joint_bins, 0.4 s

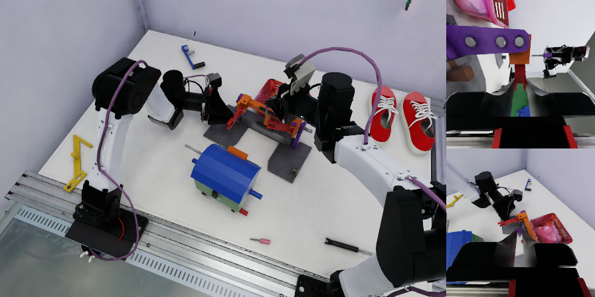R joints 27 91 60 16 -31 -7, 379 -15 206, 49 84 -24, 86 -51 -2, 12. L joints -6 130 55 78 76 -93, 370 91 100, 14 -99 1, 1 1 100, 27. Camera -153 -67 800, 50 17 -85, 33 -94 1

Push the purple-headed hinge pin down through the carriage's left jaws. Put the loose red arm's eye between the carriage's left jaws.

128 128 128 128 128 128 0 128 131 134 124 127 128 0
